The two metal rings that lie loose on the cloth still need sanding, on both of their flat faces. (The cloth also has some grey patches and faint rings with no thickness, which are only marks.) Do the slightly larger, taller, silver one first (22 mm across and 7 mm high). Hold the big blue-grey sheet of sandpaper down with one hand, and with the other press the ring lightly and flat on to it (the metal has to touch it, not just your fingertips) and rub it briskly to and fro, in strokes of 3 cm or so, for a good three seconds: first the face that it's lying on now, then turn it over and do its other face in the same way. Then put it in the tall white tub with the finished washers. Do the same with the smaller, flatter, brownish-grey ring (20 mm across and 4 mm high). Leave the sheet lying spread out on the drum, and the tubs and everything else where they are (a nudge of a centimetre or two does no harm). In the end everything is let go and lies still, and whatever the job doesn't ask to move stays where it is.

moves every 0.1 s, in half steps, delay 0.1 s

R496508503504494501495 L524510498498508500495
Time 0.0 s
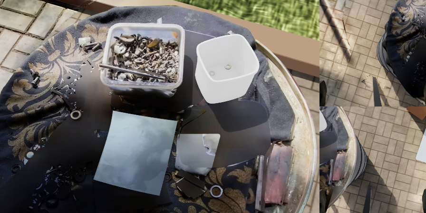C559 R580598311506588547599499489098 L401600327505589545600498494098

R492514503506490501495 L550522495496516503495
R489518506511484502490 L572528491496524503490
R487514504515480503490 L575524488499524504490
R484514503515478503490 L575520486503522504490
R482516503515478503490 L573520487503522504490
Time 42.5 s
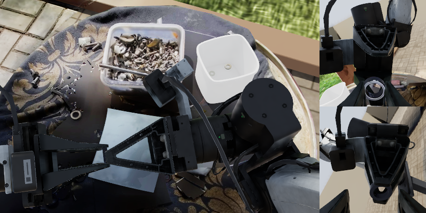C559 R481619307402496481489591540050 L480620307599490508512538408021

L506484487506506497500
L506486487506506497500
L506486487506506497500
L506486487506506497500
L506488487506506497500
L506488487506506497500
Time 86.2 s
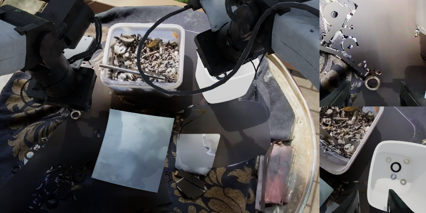C559 R517642360473587542586502551030 L458665354506598519598499478049

R447486420522450520500
R447488420522450522500
R447490420522450522500
R446492418522450522500
R446496418524448522500
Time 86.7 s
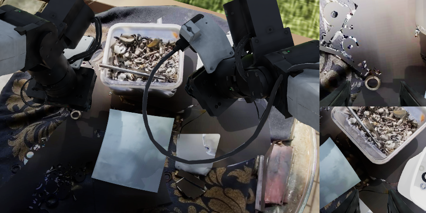C559 R509644347451576544568502573030 L458665354506598519598499478049

R446500418524448522500
R449508420524450522500
R453510423522452520500
R467504439515462516500
R473504450515466514500
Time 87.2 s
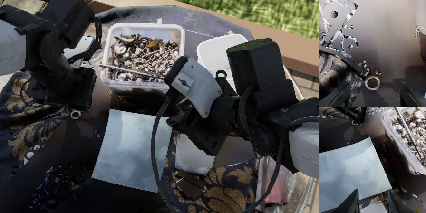C559 R502650336433564537546498589030 L458665354506598519598499478049

R474502460517468515500
R478510459513470514500
R483516460508474511500
R486516466506480509500
R489520472503482508500
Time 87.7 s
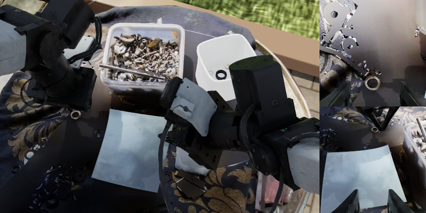C559 R498651332423555533534491594030 L458665354506598519598499478049

R491520475503484506500
R494522477503484506500
R494524477503484508500
R496524478503484508500
R500518480499488506500
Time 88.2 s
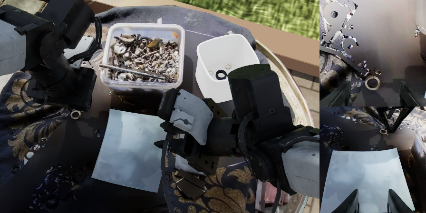C559 R496654331420552529527488596030 L458665354506598519598499478049

R503510481499492504500
R501504486499494504500
R502504487
R504504487
R504504489
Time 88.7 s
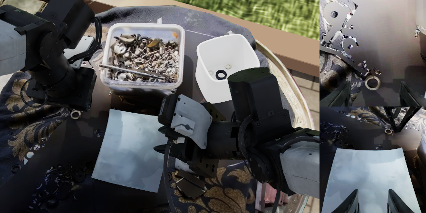C559 R496655330418551526524489596030 L458665354506598519598499478049

R504504489
R504504489
R504504489
R504504489
R502502489
R501500494
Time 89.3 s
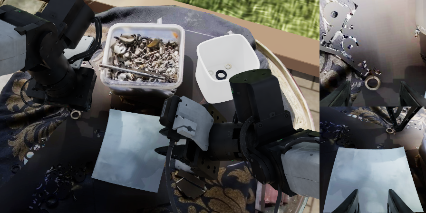C559 R497656329418551525523490597030 L458665354506598519598499478049

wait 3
L498504498
L497510494496500501500
L496514491494500501500
L494518489492500501500
L493520485491500504500
L493520485491500504500
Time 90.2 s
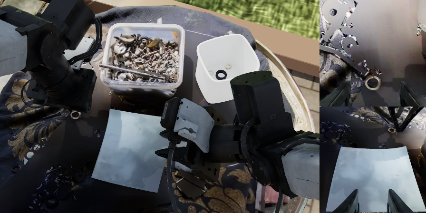C559 R497656328417551525523490597030 L457666353505598517598499478049

L494522489491498504500
L495522493492498503500
L497518496
L497514496
L497514496496500501500
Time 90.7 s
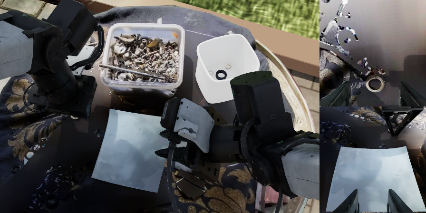C559 R497656328417551525523490597030 L457670352503599514598500478049

L497516492
L497520492494500501500
L495522493492500503500
L495520493492500503500
L497520494494500503500
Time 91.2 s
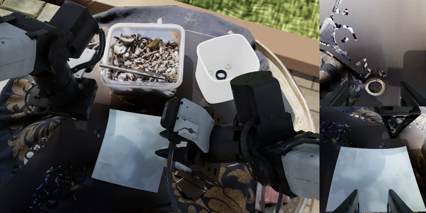C559 R497656328417551525523490597030 L457672351502599512598501478049

L495520495
L495522493494498503500
L500500500500500500500
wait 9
R500500500500500500520 L498510498498500500495
R500500500500500500520 L497518494496500503495
R500500500500500500510 L497518494496500503490
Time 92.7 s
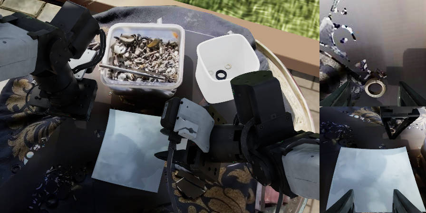C559 R497656328417550525523490597049 L457672351502599511598500478045

L497518494496500503490
L497518494494500503490
L497516494494500503490
R498502500 L497516492496500503490
R496506503502500500500 L494516491496500503490
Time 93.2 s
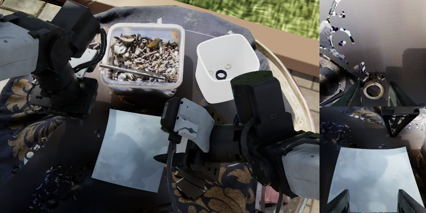C559 R497656328417550525523490597049 L457672352502599511598500478026

R497510505 L494516491494500503490
R494518503502500500500 L494516489494500503490
R492524503 L494516489494500503490
R492532501498500498500 L494516489494500503495
R492540499496500499500 L494516489494500503495
